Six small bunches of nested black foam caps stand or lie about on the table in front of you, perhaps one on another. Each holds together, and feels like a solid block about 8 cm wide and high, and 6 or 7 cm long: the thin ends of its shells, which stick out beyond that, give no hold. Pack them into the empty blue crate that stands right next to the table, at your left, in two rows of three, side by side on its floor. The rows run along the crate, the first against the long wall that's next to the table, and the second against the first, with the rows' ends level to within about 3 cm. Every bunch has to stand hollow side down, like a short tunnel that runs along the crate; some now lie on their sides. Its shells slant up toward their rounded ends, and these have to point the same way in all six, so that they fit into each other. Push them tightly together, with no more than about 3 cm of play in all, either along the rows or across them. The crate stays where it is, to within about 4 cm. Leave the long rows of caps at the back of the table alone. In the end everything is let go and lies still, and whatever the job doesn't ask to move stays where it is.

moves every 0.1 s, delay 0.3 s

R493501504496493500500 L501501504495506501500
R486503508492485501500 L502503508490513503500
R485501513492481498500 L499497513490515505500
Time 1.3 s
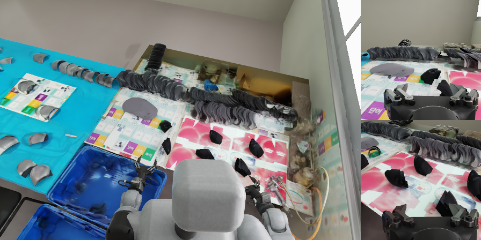C556 R595791346483558580597496524090e611724199 L459790377518524595598498482090e432770221

R486501514493481496500 L500498513490515505500
R483500513494481495500e553479548 L500499513490515506500e446492549
R483501513494481495500e551474553 L499500513490515506500e442484553
R482504510493480494500 L500502512490516507500
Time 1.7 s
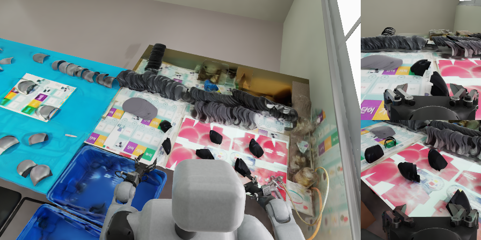C556 R588793348467567566589500545090e624721210 L461791380535540585593497463090e418770233

R483504510493481494500 L500503512491516508500
R484503512494481493500 L499503512491516509500
R484502513495481493500e529481560 L499505511491515509500e452440563
R484501513495481493500e524481561 L498505511492515509500
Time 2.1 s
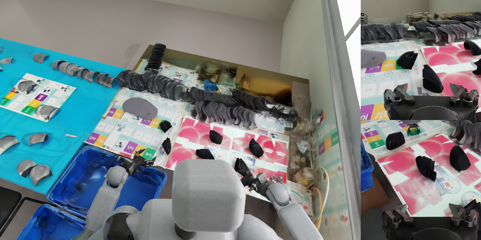C556 R582794351457575550575499566090e640714229 L462791385549554568582497443090e395760254

R483504510495481493500 L498505511492516509500
R483504511496482492500 L498504513493516510500e489459555
R483503511496482492500 L496503514494515511500e495462553
R482502512496481492500 L497503514494515511500
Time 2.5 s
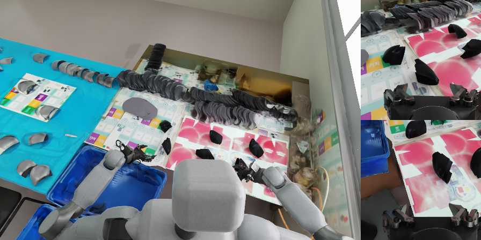C556 R575795355454582533556498583090e649709251 L463793388556568547567497425090e379740278

R483502513497481492500 L497503514495516511500
R483502513498481492500 L499502515496516510500
R483502513499482492500 L499503514496515510500
R483501513499482492500 L499502514497515510500
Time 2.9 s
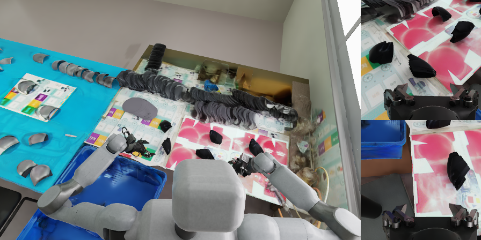C556 R569797358457589516533499594090e651705273 L463794392554580528547498412090e379729297

R482501512499481491500 L500502514498516510500
R482501513500481491500 L500502515498516511500
R482502512500482492500 L500502514498516511500
R483503511501482491500 L500501514499516510500e521481533
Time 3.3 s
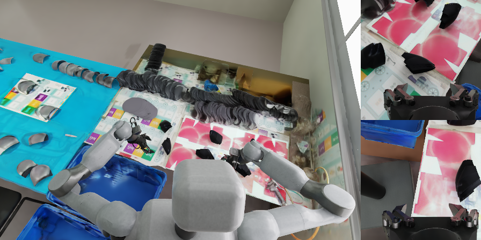C556 R563798362465594504508498600090e647700293 L463795397547588511525499403090e385726313

R483503511501482491500 L499502514500516510500e520479530
R482503510501481491500e474479544 L498502514501516511500
R483503511502481491500e471478541 L499503513501517510500
R484503511503481491500 L500502513502517510500
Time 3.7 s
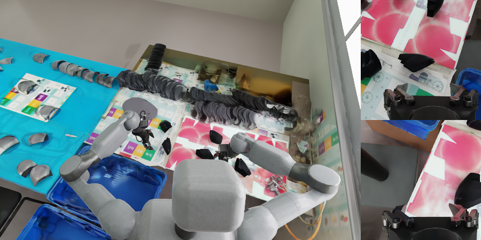C556 R557799365476597498483498599090e640695311 L464796402535594499501499400090e393721327

R484502511503482492500 L499502514502516510500e521479522
R484503510503482492500 L501502513503517509500e521477520
R484503511504482492500 L498502514504517509500
R484503510505482492500 L499503513504517509500
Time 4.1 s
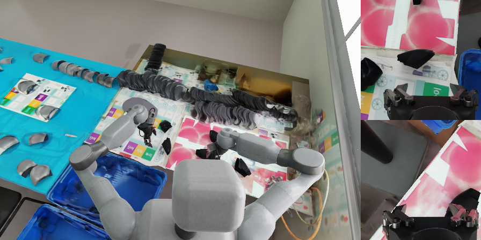C556 R551801369488599497459497591090e629689326 L465797407520598494476499403090e402716337

R484503510505482492500 L500502513504517509500
R483503509505482493500e469486522 L501501513504517508500e516482512
R483503510505482493500e470486519 L500502513505517507500e515479510
R485502511506482493500 L499501514506518507500
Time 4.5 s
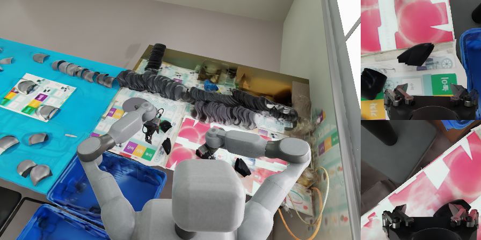C556 R545802373499600503437497578090e618685335 L466798412507600496452500412090e409710343

R484502511506482494500 L499502513505518507500
R484503510507482495500 L503502512505518506500
R483503509507482495500 L503502513506518505500
R483503507507482495500 L502502512506518504500e503487502
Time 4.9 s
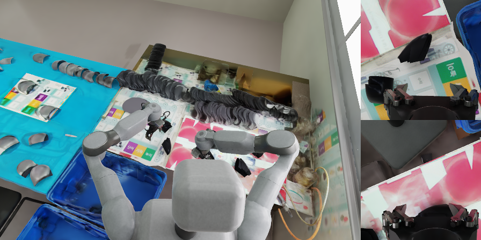C556 R539803378505599512420497560090e607681342 L466799417497600503431500427090e413704346

R483503508507482496500 L502502512506518504500e503487501
R484503507507482496500 L500501513507519504500
R485503508508482497500 L502502512506519503500
R484504508508482497500 L502502511506518503500
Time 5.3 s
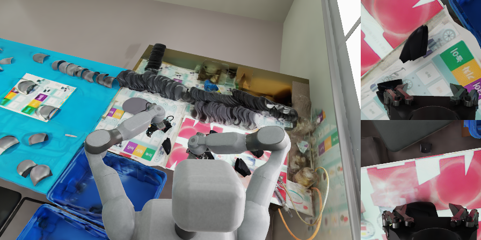C556 R532804382506597524407497537090e599679345 L467800423492599513415500448090e415702347

R485504507507482497500 L501502512506518502500
R484504507507482498500 L501503511506519501500
R485503508508483499500 L500502512506518501500
R485504508508483499500 L501502511505518501500
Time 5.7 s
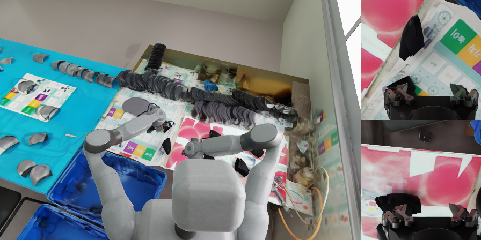C556 R525805386502593536401497512090e594677347 L469801428494597524404501473090e414700347

R485504507508482500500 L501502512505519501500
R485504507508482500500 L500503512505518500500
R487504507507483500500 L500503512505518499500
R486504507507483501500e505506500 L499503512504518499500
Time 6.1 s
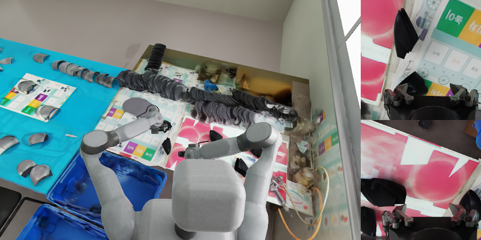C556 R518806391491588547401497487090e591677348 L470801433501594533400500501090e411700345

R487504508508483502500e507508500 L498503513504518500500
R488506507507484503500 L498503514504518499500e502490501
R489507507506484503500 L498503513503518499500e505487502
R489505510506484503500 L496502516504518500500
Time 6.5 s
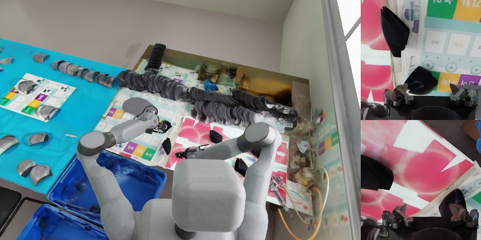C556 R511807394476581553408498461090e591677348 L471802438512592538404501529090e409699344

R490505511507484503500 L499502516504518499500
R491505510506486504500 L498503514503517499500
R493506508505488503500 L497503512502514499500
R495505508504490502500 L497502510501511499500e512497507
